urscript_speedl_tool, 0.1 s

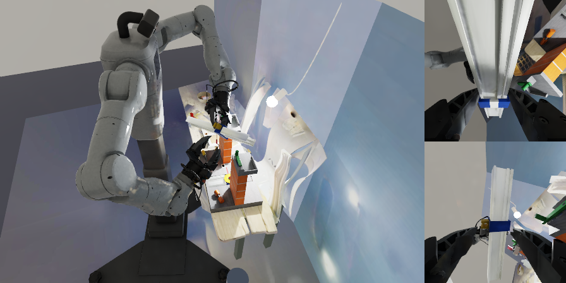R 0 690 716, 58 -37 72, 50 87 4, 71. L 27 680 791, -7 34 -94, 59 77 24, 48. Camera 1058, 0 69 73, 100 0 0

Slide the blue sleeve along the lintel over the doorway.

speedl(in_tool([0.101, 0.078, 0.044, -0.15, -0.43, -0.34]), a=5) # right
rq_move(160) # right
speedl(in_tool([-0.032, 0.068, -0.064, -0.52, 0.89, 0.55]), a=5) # left
rq_move(240) # left
